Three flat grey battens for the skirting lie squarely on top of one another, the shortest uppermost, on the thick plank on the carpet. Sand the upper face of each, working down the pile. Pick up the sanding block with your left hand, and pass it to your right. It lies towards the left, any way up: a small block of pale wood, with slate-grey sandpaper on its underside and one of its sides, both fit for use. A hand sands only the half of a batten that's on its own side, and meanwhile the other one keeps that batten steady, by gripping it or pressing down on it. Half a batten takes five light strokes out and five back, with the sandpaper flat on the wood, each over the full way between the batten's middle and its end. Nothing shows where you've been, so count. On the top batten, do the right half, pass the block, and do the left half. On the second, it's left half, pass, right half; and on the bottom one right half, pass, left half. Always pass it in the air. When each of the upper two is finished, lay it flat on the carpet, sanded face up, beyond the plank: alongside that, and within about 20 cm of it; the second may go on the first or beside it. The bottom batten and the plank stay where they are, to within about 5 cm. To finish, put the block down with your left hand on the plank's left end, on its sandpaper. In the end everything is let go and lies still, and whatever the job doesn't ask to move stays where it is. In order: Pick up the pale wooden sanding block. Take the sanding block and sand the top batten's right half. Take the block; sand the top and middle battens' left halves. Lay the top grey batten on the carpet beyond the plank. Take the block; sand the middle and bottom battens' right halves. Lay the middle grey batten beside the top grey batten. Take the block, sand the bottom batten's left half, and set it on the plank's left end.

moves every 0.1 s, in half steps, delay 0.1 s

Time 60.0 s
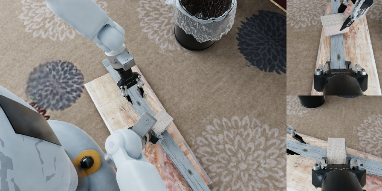C568 R516756322535585539574501432058e528665213 L499764347527586457417499445048e426623387

hold
hold
R500504497500500500504
R500504497
R500506497
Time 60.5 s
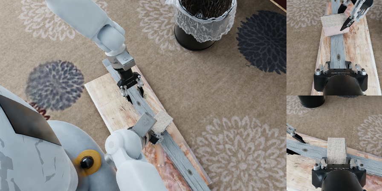C568 R516756322535585539574501432058e528665213 L499764347527586457417499445048e426623387

R500506500
hold
hold
hold
